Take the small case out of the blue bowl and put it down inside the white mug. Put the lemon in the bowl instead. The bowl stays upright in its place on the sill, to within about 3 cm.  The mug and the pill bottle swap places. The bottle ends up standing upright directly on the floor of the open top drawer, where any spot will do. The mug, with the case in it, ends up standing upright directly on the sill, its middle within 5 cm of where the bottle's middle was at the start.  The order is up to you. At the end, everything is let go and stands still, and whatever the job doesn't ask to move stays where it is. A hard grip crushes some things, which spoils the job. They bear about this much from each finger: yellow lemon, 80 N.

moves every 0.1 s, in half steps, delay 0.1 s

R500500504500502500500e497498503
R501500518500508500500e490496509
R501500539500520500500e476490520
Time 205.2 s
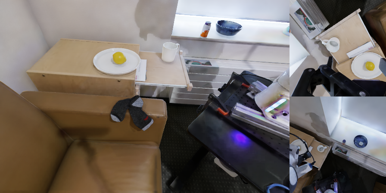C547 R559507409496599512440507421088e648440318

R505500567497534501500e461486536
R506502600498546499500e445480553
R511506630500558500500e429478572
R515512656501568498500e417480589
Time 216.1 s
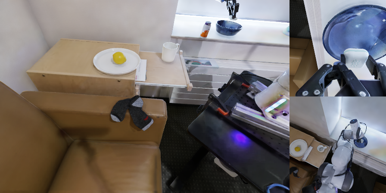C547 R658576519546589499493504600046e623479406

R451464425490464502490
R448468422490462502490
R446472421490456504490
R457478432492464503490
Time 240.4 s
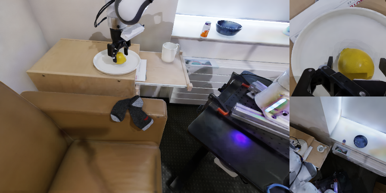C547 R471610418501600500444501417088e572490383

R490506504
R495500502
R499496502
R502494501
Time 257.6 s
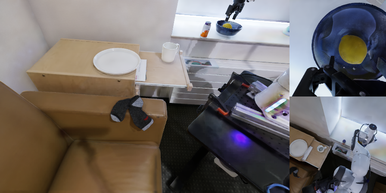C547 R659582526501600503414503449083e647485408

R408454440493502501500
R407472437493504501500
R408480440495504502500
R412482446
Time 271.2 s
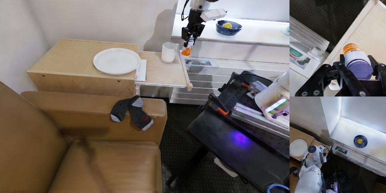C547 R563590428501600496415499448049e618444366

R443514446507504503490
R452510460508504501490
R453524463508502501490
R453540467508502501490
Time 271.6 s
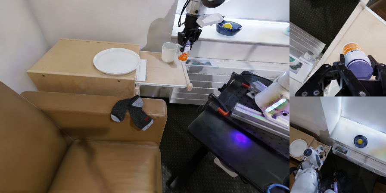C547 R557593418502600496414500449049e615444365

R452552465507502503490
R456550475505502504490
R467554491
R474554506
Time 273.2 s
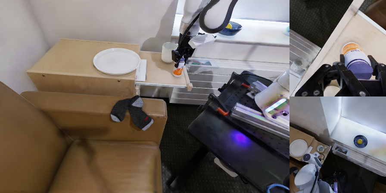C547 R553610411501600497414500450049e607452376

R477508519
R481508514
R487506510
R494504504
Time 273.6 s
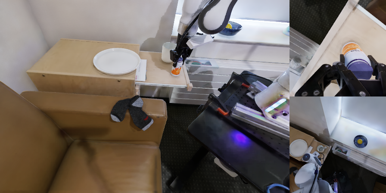C547 R550611413500600499413500450049e606453377

hold
hold
hold
hold
R501500498500500500527
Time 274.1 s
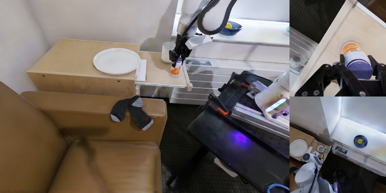C547 R550611413500600499413500450049e606454378

R501500498500500500527
R501500498500500500527
R503500499501500498519
R503500499501500498511
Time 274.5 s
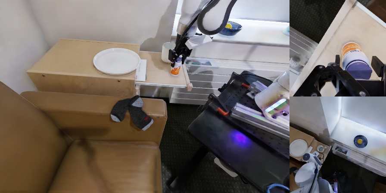C547 R550611413500600500413500450073e606454378

hold
hold
hold
hold
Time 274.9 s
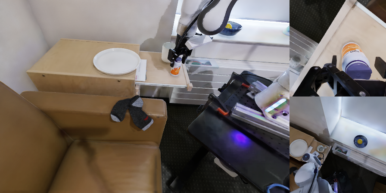C547 R550611413500600500413500450076e606453377

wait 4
R501454498
R501408498
R494376519
R495358539
R491386559500498494500
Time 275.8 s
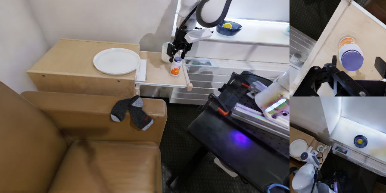C547 R547600416500600500413500451076e609449373

R483422571500496494500
R473456575498496495500
R465482579495496496500
R463496584495496496500
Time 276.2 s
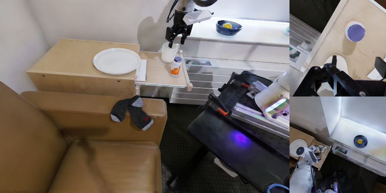C547 R544588427503600504413505452076e612447369

R463506584495496496500
R468512567495496496500
R471522555495494496500
R473526543495494496500
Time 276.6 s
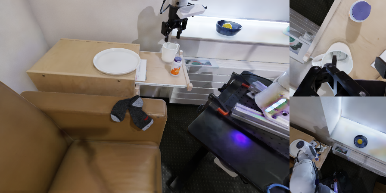C547 R540588438504600504412506452076e610451375

R476526538494494498500
R478524532494496498500
R482520527496496498500
R486518524496496498500
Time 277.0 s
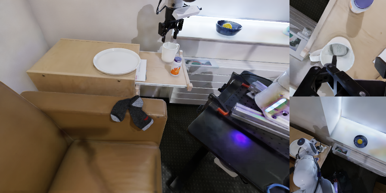C547 R538591442505600504413506452076e608454380

R487516521497496497500
R490514520497496497500
R488514519497496497500
R489512515
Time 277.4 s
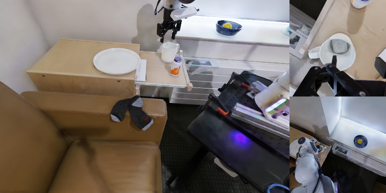C547 R536593445505600504413507451076e606456382

R493508512
R495506507
R496504505
R497504503
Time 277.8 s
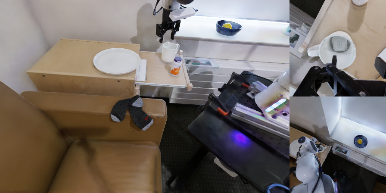C547 R536593446505600504413507451076e606458383

R497502501
R497502501
hold
hold
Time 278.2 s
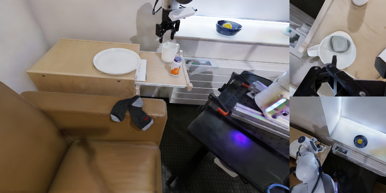C547 R535594446506600503413507451076e605458384

hold
hold
hold
hold
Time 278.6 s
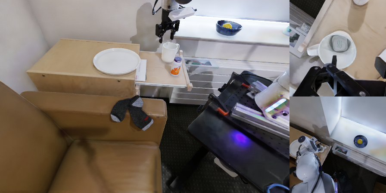C547 R535594447507600503414507450076e605458384

R499506497499500502460
R499512497499500502460
R497516497499500502460
R494520498499500502468
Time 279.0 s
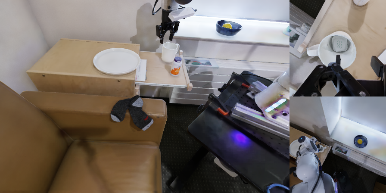C547 R536595446507600503414507450054e605459384

R494522500499500502477
R491522501501500503486
R492518503501500503495
R492518503
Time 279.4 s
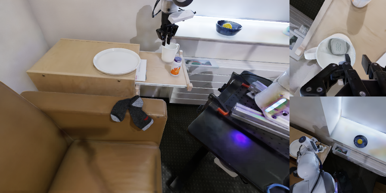C547 R535598445507600501414507450030e605460386

R493520506
R492522508
R494522508
R494524510505502504500
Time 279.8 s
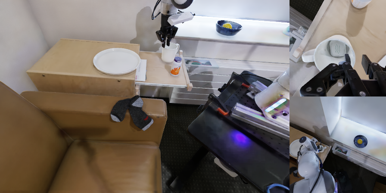C547 R536600445508600500414506449030e604462387

R494524510505502504500
R492524510505502504500
R492524510507502503500
R491524507507502503500
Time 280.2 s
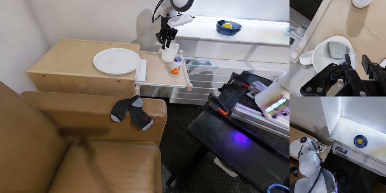C547 R536603445508600500414506449030e603463388

R491524507507502503500
R491524507505504504500
R492524508505504504500
R492522510505504504500
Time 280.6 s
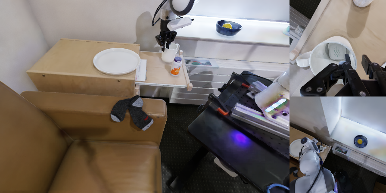C547 R536606445508600500415506448030e602465389

R492516510507504505500
R492510510507504505500
R492506508507504503500
R492502508507504503500
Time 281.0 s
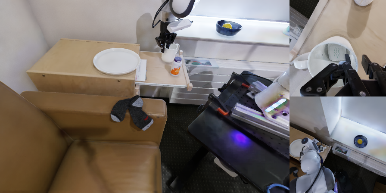C547 R536608445507600500415506448030e602466390

R491502505506504502500
R491502505505506504500
R494502504505504504500
R498502504
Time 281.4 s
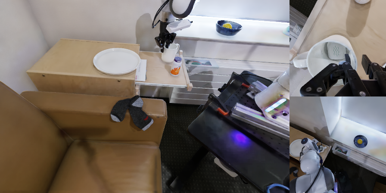C547 R534608446506600502414506449030e601466390

hold
R503502497
R502500494
R502500494
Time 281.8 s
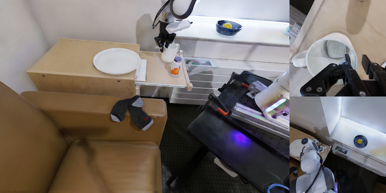C547 R534608446506600503414506450030e601466390

R504498495
R503498497
R503496499
R503496499
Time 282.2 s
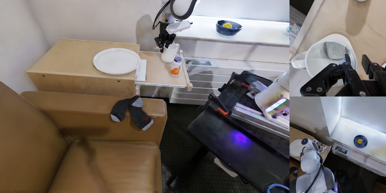C547 R534608446506600502414506450030e601466390

R502496501
R502496501
R503496499
R503496499
R503496499
R503496499
R502496501
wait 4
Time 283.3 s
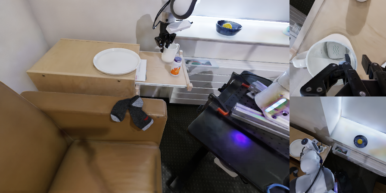C547 R535608446506600503414506450030e602466390

hold
R500500500498500499470
R500500500498500499470
R500500500498500499474
R500500500498500499483
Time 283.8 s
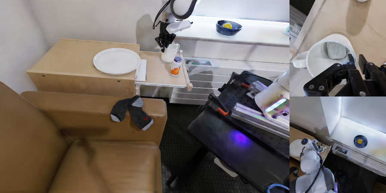C547 R535608446506600503414506450009e602466390

R500500500498500499492
R499502497498500499494
R499502497498500499494
R499502497498500499494
R499502497
R499502497
R499502497
hold
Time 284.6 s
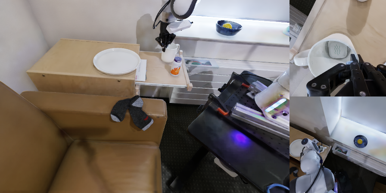C547 R535608446506600503414506450007e602466390

hold
hold
R498456499
R499408502
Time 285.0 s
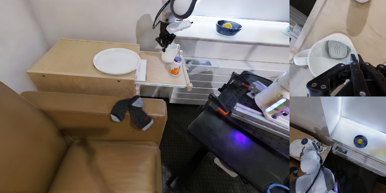C547 R535608445506600502414506450007e603464389

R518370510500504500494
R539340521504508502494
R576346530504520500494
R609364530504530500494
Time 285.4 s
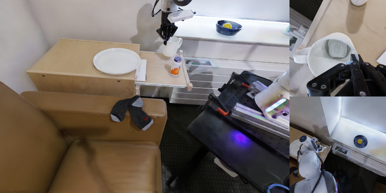C547 R537591448506600500411506455005e607458384

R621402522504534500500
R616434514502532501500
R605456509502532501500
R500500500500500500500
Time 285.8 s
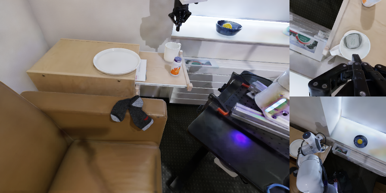C547 R554578454507600500405507471001e614450377

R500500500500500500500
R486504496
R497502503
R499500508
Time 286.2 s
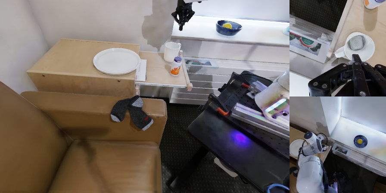C547 R554578453507600499405507470001e615449376

R497500507
R475520503502502501530
R455540499504502502530
R437556495504502502527
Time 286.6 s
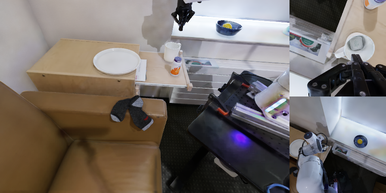C547 R553579451508600499405507470012e614450377

R440552503506500502518
R443550511507500503509
R452544517507502503500
R457540519509502504500
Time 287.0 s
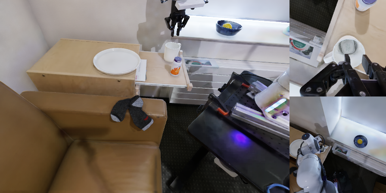C547 R546586448507600497405506470031e611453380

R462534519510502502500
R466530518510502502500
R469526517508502501500
R473522519508502501500
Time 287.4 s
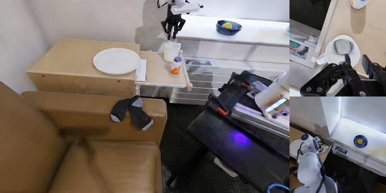C547 R542590448507600498405506470030e609456383

R474520520508500501500
R474520520510500502500
R475522518509500504500
R478518517507502503500
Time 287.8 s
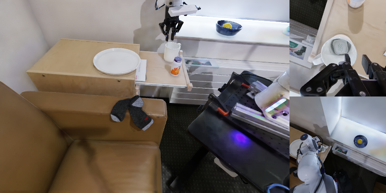C547 R539592448507600498405506470030e607458384

R484514517508502501500
R485510520508502501500
R488508519508502501500
R490506520508500501500
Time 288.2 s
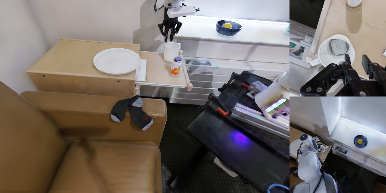C547 R539593448507600498405506470030e607458385

R490506518508500501500
R490506513506500502500
R492506508
R496504505
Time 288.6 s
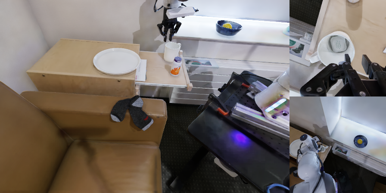C547 R537594450506600501405506471030e606459385

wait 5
R501504498
R501510498
R502516496
R502522496
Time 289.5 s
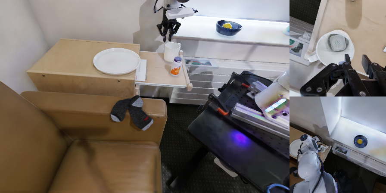C547 R537594450506600501405506471030e606460386

R502524496
R502524496
R502520496
R501518498
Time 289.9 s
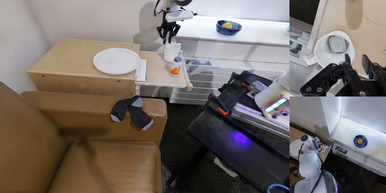C547 R537598450506600501405506470030e605461387

R501518498
R503518499
R500520500
R500522500
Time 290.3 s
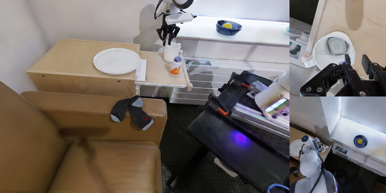C547 R538600450506600501405506470030e604462388

R500522500
R500522500
R499522502
R499520502
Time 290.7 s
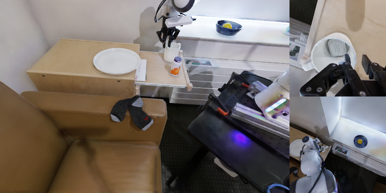C547 R538603449506600501405506470030e604464389

R499520502
R497520501
R497522501
R497520501
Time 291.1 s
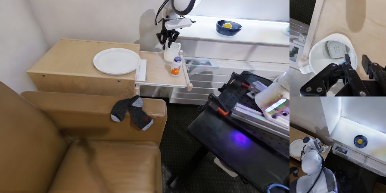C547 R538606449506600501405506470030e603465390

R499514502
R498508504
R498502504
hold
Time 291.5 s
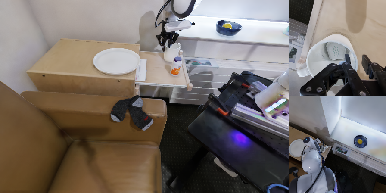C547 R538608449506600501405506470030e602466391

hold
hold
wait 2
R500502500501500498470
R500502500501500498470
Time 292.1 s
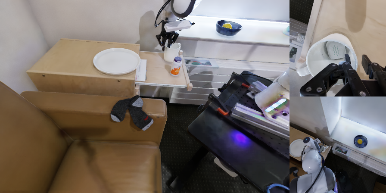C547 R537608450506600501405506471027e602466391

R500502500501500498474
R501500498500500500483
R501500498500500500492
R502500496500500500494
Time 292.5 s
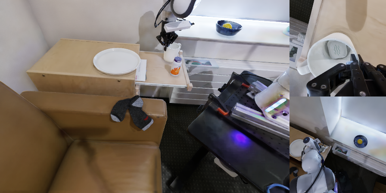C547 R537608450506600502405507470007e602466390

R502500496500500500494
R502500496500500500494
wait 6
R502454496
R502408496
R525370502498506499494
R553340507498510499494
R559366505498508499494
